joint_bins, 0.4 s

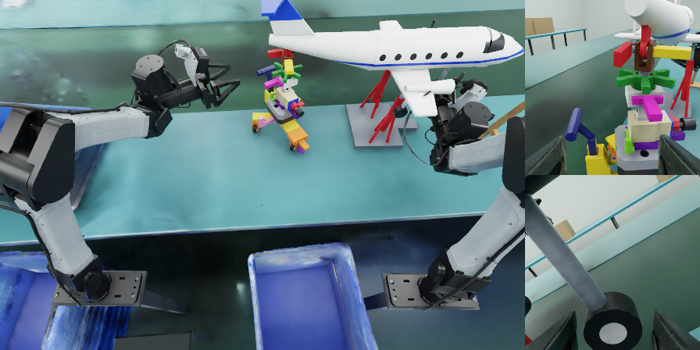R joints -11 112 45 69 -8 29, 505 -473 170, 100 -5 4, -2 -88 -48, 49. L joints -23 114 73 42 40 0, 471 89 241, 47 -88 0, -88 -47 -1, 59. Camera -85 -3 714, 49 1 -87, 1 -100 -1

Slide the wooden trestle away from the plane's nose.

117 128 133 123 116 111 129 128 128 128 128 128 128 157
